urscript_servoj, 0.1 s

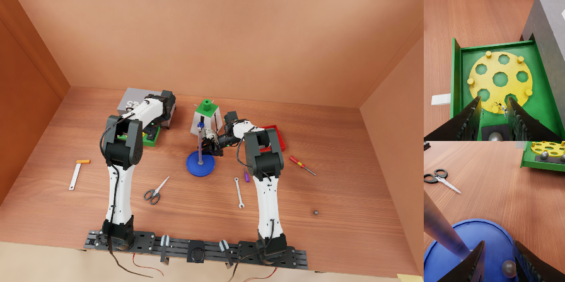R joints 18 136 94 -41 -61 -81, 387 25 59, -20 85 -48, 98 22 -2, 28. L joints -10 130 103 -60 -45 -85, 456 300 97, 14 69 -71, 98 -21 -2, 26. Camera -132 -47 920, 55 3 -83, 9 -100 2
servoj([0.3117, 2.3659, 1.6372, -0.7165, -1.0690, -1.4107]) # right
rq_move(178) # right
servoj([-0.1706, 2.2637, 1.7909, -1.0488, -0.7812, -1.4752]) # left
rq_move(185) # left

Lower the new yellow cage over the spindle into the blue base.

servoj([0.3117, 2.3659, 1.6361, -0.7153, -1.0690, -1.4107]) # right
rq_move(175) # right
servoj([-0.1713, 2.2687, 1.7710, -1.0193, -0.7771, -1.4766]) # left
rq_move(187) # left
